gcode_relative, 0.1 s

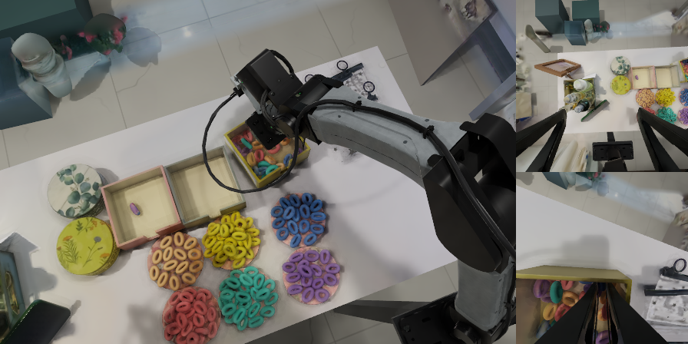R 448 -132 36, 39 6 -92, 33 -94 8, 14. L 279 350 320, 48 -1 -88, -3 -100 -1, 98. Camera 150 -4 759, 28 -10 -96, -35 -94 0

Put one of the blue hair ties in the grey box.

T1 G91 G1 X-0.3 Y-0.2 Z-1.1 A0.0 B0.0 C0.0 S12.6
